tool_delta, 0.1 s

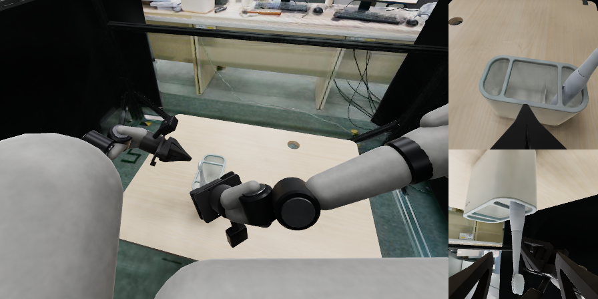R -42 453 304, -39 63 67, -86 2 -52, 60. L -112 485 434, 86 50 -7, -8 -2 -100, 0. Base. Camera 642, -1 72 69, 100 1 0

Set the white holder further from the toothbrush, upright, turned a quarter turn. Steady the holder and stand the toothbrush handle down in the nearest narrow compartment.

R500497500501500500501 L503498498500500501500
